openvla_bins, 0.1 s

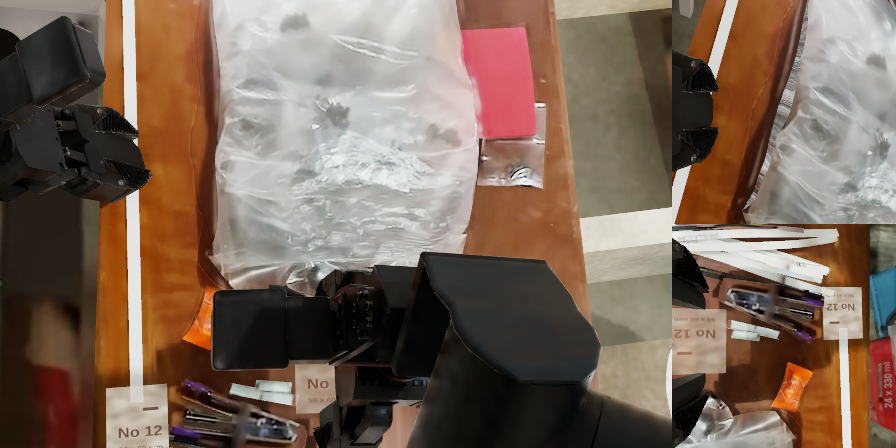R -9 119 893, -30 27 92, -3 -96 27, 59. L -175 -56 950, 50 6 86, 33 91 -26, 0. Camera 917, 0 -27 -96

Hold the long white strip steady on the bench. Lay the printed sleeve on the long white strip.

128 127 126 128 128 128 152 128 128 128 128 128 128 0
